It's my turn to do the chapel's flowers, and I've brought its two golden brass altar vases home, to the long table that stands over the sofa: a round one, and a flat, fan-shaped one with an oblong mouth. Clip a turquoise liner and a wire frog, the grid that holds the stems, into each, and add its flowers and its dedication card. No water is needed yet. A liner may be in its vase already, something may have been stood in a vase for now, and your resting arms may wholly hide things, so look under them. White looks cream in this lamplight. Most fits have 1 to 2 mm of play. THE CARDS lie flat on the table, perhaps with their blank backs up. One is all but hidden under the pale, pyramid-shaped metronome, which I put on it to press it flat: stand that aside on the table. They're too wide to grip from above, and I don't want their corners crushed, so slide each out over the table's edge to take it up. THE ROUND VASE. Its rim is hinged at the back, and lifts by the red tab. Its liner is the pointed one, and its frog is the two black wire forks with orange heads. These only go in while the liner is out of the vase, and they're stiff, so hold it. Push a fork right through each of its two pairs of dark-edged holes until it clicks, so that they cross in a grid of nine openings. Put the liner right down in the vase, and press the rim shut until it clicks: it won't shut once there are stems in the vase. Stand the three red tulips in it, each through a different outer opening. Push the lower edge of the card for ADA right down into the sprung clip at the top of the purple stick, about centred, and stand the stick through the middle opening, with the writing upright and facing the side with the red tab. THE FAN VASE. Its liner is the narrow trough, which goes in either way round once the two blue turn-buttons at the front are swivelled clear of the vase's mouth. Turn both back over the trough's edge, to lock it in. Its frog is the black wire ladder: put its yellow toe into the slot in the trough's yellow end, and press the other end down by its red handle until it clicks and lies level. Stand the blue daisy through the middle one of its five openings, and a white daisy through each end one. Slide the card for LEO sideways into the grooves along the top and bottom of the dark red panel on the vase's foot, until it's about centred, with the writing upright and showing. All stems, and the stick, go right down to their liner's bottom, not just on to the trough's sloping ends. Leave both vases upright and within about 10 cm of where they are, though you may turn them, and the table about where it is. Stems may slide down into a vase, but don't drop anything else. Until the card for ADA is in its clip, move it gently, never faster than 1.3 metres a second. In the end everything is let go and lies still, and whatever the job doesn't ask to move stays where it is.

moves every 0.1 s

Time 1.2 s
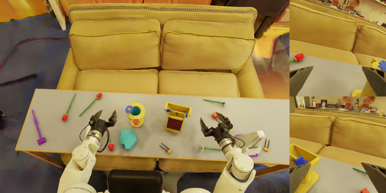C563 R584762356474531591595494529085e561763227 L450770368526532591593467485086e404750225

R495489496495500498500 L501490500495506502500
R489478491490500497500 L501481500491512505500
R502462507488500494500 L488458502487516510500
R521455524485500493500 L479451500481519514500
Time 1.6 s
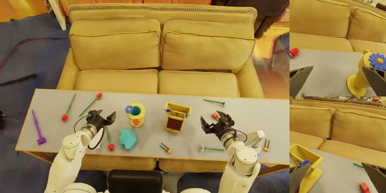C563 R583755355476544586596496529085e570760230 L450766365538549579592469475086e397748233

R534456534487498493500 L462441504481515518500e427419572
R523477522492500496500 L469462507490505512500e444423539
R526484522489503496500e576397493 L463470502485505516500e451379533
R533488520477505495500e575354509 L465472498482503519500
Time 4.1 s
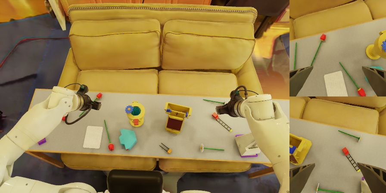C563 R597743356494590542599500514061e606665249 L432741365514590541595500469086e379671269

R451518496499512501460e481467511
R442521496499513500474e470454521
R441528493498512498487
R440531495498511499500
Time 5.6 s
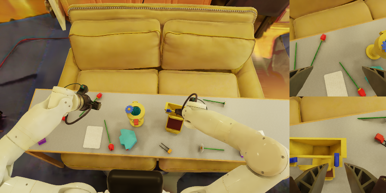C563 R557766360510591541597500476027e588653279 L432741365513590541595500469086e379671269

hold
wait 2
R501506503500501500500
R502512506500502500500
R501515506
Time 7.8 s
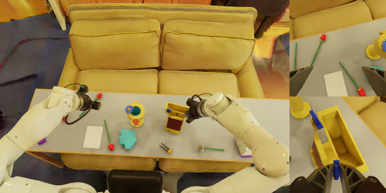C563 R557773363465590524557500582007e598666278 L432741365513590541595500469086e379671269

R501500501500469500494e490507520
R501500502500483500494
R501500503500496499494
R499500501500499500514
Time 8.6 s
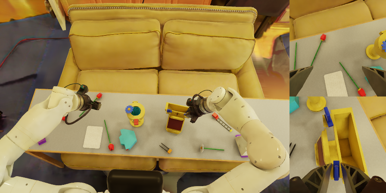C563 R557773363461591516539500592015e596667282 L432741365513590541595500469086e379671269

hold
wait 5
R504492499 L494500492503506505460
R507484498 L488500483507512511460
R527478490499508498529 L483514474511520516460
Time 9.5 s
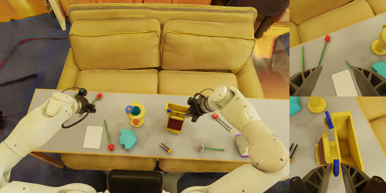C563 R560768362462591517541500591020e597666278 L427741362508588547590514459047e377672262

R544476483499516497529 L476529469514525520470
R551476480500521498517 L479550466515529521483e509476439
R552478480501523500500 L479562465517534525494e521453448
R551479479503525502500e530529438 L484577456517537528500e522455470
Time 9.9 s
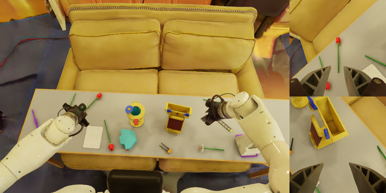C563 R581759353472592528567498574043e605666258 L418753359502576565566548443024e377668249

R551478478504526503500e525534436 L496585449515537527500e513472500
R542479478505525505500 L516581449514536525500e500498526
R542481477506525505500 L530575450514535525500e488526539
R533488478504520505500 L547564454514534524500e480554537
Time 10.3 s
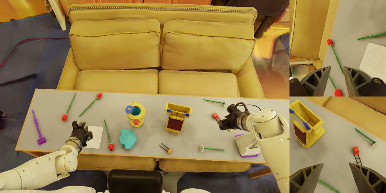C563 R598750344479588543589499546043e609672236 L421776347509561579517577439024e378669253

R527493481502515503500 L556555458515533524500e479574523
R511498490501507502500e492486488 L563545464516530523500e483586502
R504501496e495490497 L566538469516528523500e491590480
R500503498 L564532477516525522500e501586466
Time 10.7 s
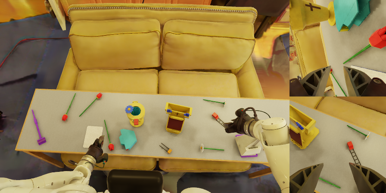C563 R603749341481586547593500537043e606667230 L443790335527548584474587458024e373696255

L564531481516524521500e510582462
L551528487514519518500e513567466
L537526491511515516500e515552473
L518518495505507509500e510528485
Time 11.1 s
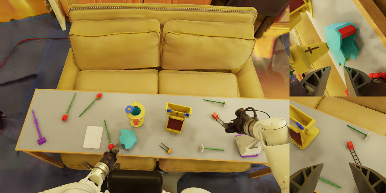C563 R603749341481586547593500537043e606667230 L462798330538540583450585483024e375718245

Re498495502 L500509499
Re498495501 L498502500
hold
hold
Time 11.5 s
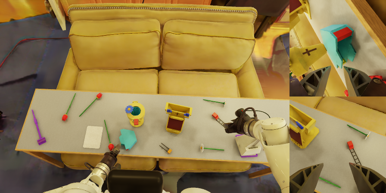C563 R603749340481586547593500537043e605666231 L461799329538540583449584483024e376720244

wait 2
L502504507
L505508514
L507508518
L506508518500501501500
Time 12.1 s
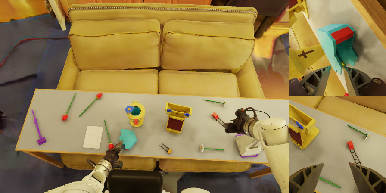C563 R603749341481586547593500537043e605666231 L464802335538541583449584482024e378725243

L505505514
L503503510
L502502505500500500491
L500501501500500500491
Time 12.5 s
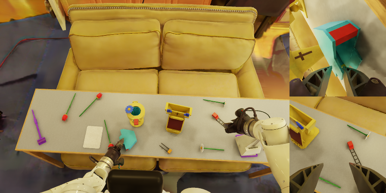C563 R603749341481586547593500537043e605666231 L465804338538541583448584483018e380728244

L500500500500501500495
hold
Le501501496
Le501502496
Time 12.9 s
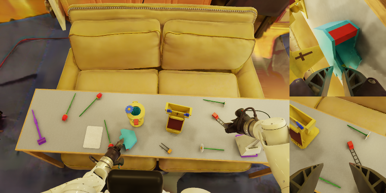C563 R603749341481586547593500537043e605666231 L465803338538541583448584483015e380728243

L503496501500499500493
L508490502500500500493
L511485503
L511485504
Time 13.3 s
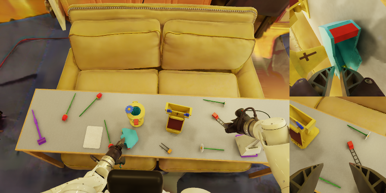C563 R603749341481586547593500537043e605666231 L468800339538541583448584483009e380728244

L510486504
L510485504
L511485504
L511485504
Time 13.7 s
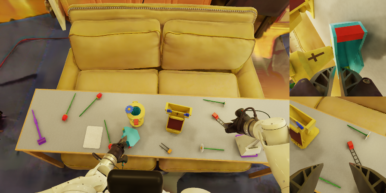C563 R603749341481586547593500537043e605666231 L471795340538541583448583483007e380728244

L507490502501500499494
L503495501501500499494
hold
hold
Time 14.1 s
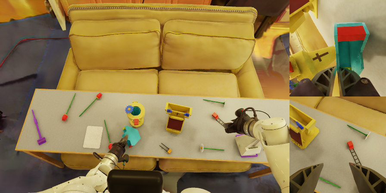C563 R603749341481586547593500537043e605666231 L473794340538540583448584483004e380729245

hold
hold
hold
hold
hold
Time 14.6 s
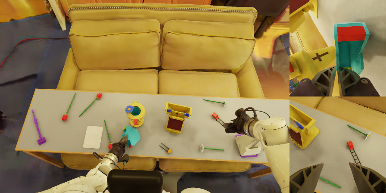C563 R603749341481586547593500537043e605666231 L472793340538540583448584483004e380729244

L501490500
L501480500
L508476495506511506497
L515478490511523513497
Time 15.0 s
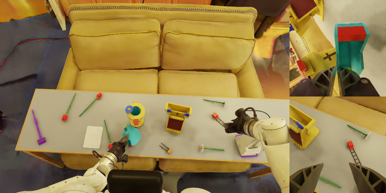C563 R603749341481586547593500537043e605666231 L475787339545538581442581494004e378723246

L523483485512528516497
L529483484514528517497
L536481484514529516497e497490504
L539480486514529516498e499498503
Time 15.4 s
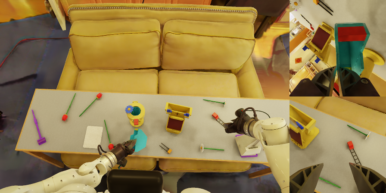C563 R603749341481586547593500537043e605666231 L486781331566537566431565532004e375715250

L541474492515528516498
L545472496515528516497
L547466503515529515498
L547465509515529515498
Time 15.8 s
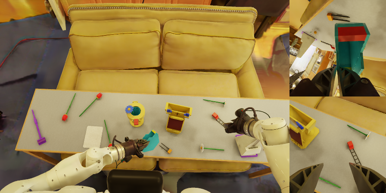C563 R603749341481586547593500537043e605666231 L507771327581544538445536576004e379724258

L545463518517528515498e534549550
L544464523516528516498e540534571
L541463531515528516498
L539465536516528516498
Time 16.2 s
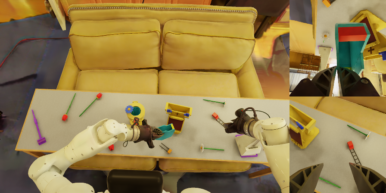C563 R603749341481586547593500537043e605666231 L526757334581556514479506598004e397732286

L534470541515528517498
L530473544514528518498
L525475552513524516498
L522478556512520514498
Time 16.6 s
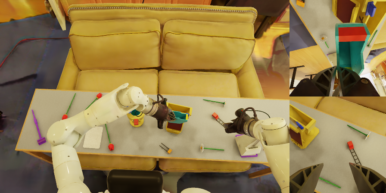C563 R603749341481586547593500537043e605666231 L540745349570572495521486597004e420710314

L519486559507509508498
L517491561502500503498e558487514
L509508541e539509506
L506516519498498498498
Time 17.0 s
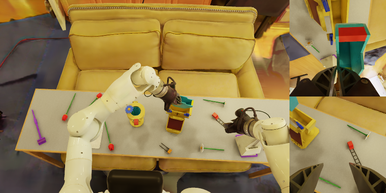C563 R603749341481586547593500537043e605666231 L548745366566575495527482595004e439703320

L501513507
L501504502
L500499501
hold
L500508500
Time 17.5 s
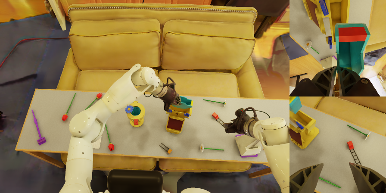C563 R603749341481586547593500537043e605666231 L548747367566575495526483595004e440705320

L500517499
L499524498499500501498
L499524498
L499514498e500513498
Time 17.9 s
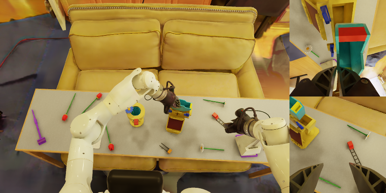C563 R603749341481586547593500537043e605666231 L548755367566575495526484595004e440708319

L499506496e498510498
L503501500494500500498
L502503507489499502498
L500505508491499502498
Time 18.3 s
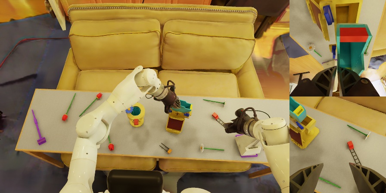C563 R603749341481586547593500537043e605666231 L549757367564576488527492596003e447708319

L498507506495499501498
L498508505496499501498
L500507504497500501498
L500515503
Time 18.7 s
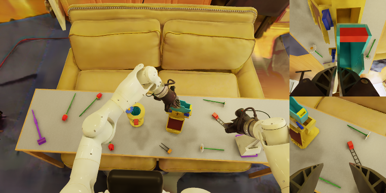C563 R603749341481586547593500537043e605666231 L549760368563576484527498596003e453707319

L499524502
L498530501
L499530500
L499520500
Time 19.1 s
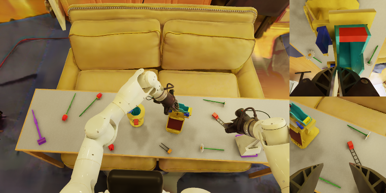C563 R603749341481586547593500537043e605666231 L548771369563576484527498596003e454711318

L499510500
L500505500
L500506500
L500505500
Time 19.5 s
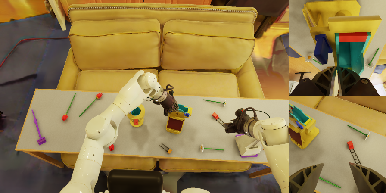C563 R603749341481586547593500537043e605666231 L548773369563576484527498596003e454712318

L500502500
hold
hold
L500500500500500500514
L500500500500500500513
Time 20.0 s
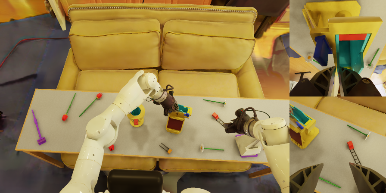C563 R603749341481586547593500537043e605666231 L548774369563576484527498596010e454712318

L500500500500500500509
hold
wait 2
R501503502499508503500 L494493502
R501505504497516506500 L488486503
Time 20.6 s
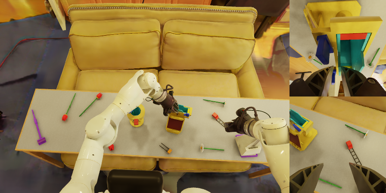C563 R604749341483586547596503529043e606667231 L547772369563576484527498596015e451713317

R499510506496525511500 L483482513510491497500
R499513510496531513500e504505508 L484482520519483495500
R499518511494533514500e502501515 L483483499514477494529e424535478
R501521513493533513500 L486480476504474492529e440538471
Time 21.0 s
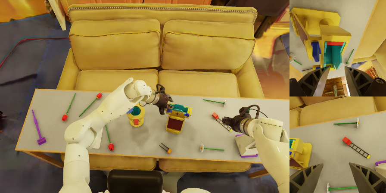C563 R604755346488587549596523482043e608670235 L539766375567572515497482598034e430721314

R501522516494533513500 L488484472492473491517
R501523517495533514500 L489488478485473489500
R501525518495533514500 L483490487482471488500
R502526519494533514500 L478492489481471487500
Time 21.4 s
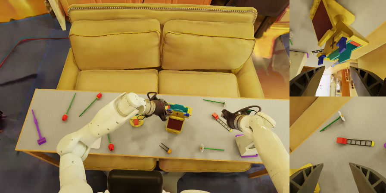C563 R605765353495588547569537438043e611681243 L535761368570566527461504592044e419733304

R501526521494533514500 L467494490479467487500e466504478
R501526523495534514500 L460497485475463485500e471519467
R499526524497535516500e487595525 L453498483472461483500e470523459
R493523528498534516500e482554531 L447498481471461481500e467520456
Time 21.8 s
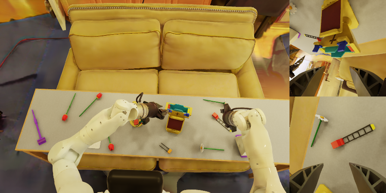C563 R606777361499591542521541411043e610715253 L525758366570562537434536566044e409736296

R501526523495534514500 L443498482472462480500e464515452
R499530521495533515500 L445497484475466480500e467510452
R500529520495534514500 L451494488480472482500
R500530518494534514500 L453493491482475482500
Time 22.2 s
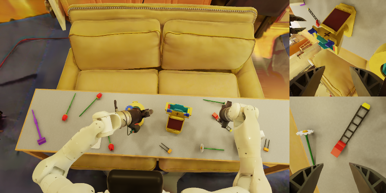C563 R607788370500593536466534412043e603727265 L503756361566559546430571511044e396739278

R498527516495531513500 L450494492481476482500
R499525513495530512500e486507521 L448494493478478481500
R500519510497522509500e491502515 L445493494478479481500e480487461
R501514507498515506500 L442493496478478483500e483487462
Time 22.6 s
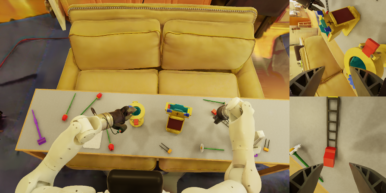C563 R607797374498595531432521430043e598731272 L482754358567557548455582465044e385735262

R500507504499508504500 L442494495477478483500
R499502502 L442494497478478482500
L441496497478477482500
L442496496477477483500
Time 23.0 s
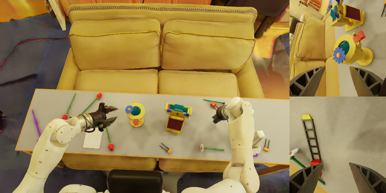C563 R607799375497595531428519433043e597732274 L460752356567557548492569428044e382732249

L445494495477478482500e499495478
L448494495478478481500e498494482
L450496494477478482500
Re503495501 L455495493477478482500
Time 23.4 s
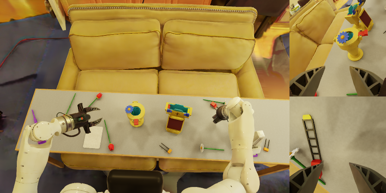C563 R607798375496595531428519433043e597731274 L441750354567557548533536412044e382731242

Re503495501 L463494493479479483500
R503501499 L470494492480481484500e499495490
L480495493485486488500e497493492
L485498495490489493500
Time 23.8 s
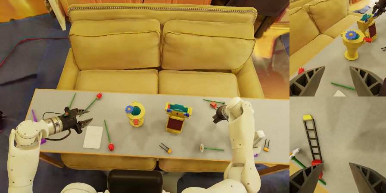C563 R607799375497595531428519433043e598731273 L430748351566557549557503418044e382730239

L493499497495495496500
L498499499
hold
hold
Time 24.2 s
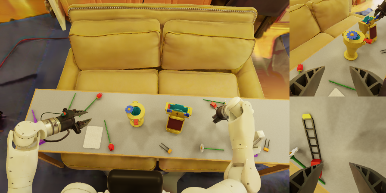C563 R607799375497595531428519433043e598730274 L429748350566557549560500420044e382730239

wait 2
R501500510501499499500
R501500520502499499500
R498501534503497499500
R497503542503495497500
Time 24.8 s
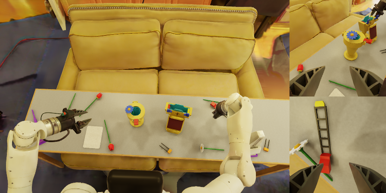C563 R608799385498594534431524431043e594729281 L429748351566557549560500420044e382730239

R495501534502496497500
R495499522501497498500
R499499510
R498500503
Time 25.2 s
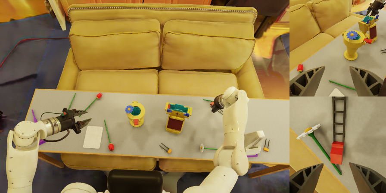C563 R608798393499593536434526429043e588727290 L429748351566557549560500420044e382730239

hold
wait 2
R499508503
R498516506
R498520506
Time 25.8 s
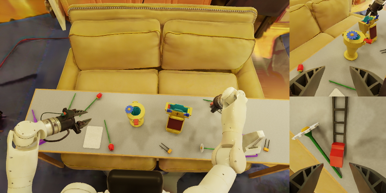C563 R607803395499593536435527429043e586727292 L429748351566557549560500420044e382730239

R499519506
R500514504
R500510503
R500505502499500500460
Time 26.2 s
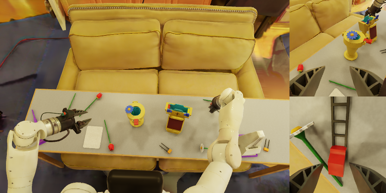C563 R607808397499594535435526429036e582726296 L429748351566557549560500420044e382730239

R499502500499500500460
R500499500500500500471
R500500500500500500475
R500500499500500500475
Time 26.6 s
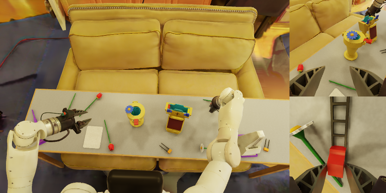C563 R607808397499594535435526429026e582725297 L429748351566557549560500420044e382730239

R500500499500500500475
hold
hold
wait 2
R500490500
